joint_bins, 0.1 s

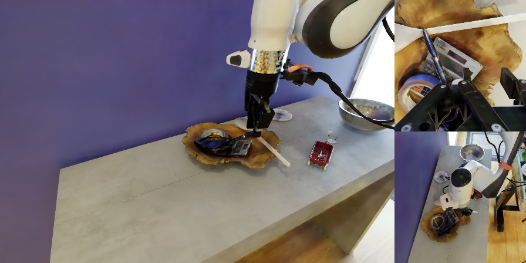R joints 7 32 32 -112 -28 139 -10, 489 384 128, 3 2 -100, -93 38 -3, 42. Camera 136 757 436, 74 -41 -54, -50 -87 -2

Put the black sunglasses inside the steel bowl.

131 131 127 134 128 125 132 127
